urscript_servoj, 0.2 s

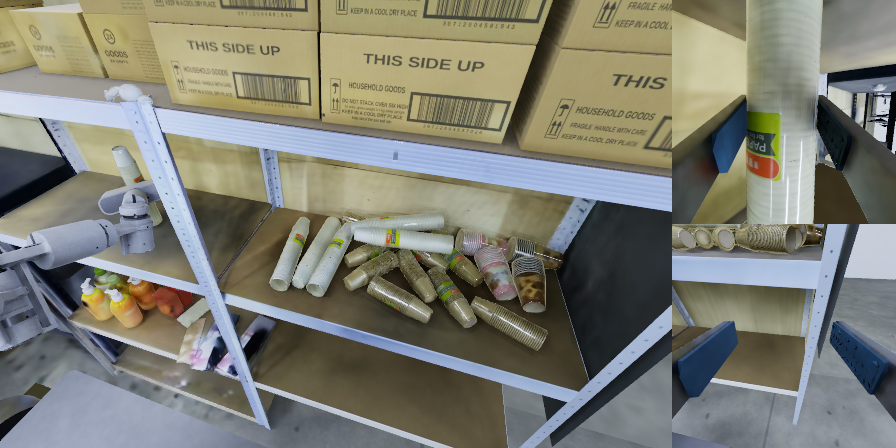R joints -138 65 83 -107 32 -20 -17, 303 -333 -29, 95 17 -27, 17 -98 0, 77. L joints -125 -48 138 -55 25 51 74, 660 856 158, 61 72 -31, -77 64 -2, 46. Torso joints 408. Base. Head 17 39. Camera 56 15 684, 74 24 -63, 31 -95 0
servoj([-2.4025, 1.1303, 1.4404, -1.8628, 0.5619, -0.3436, -0.2882]) # right
rq_move(47) # right
servoj([-2.1748, -0.8335, 2.4160, -0.9593, 0.4417, 0.8816, 1.2968]) # left
rq_move(130) # left
set_torso([0.408])
set_base([0.000, 0.000, 0.0000])
set_head([0.3002, 0.6799])

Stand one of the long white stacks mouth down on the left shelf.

rq_move(48) # right
rq_move(49) # left
set_head([0.2974, 0.6802])
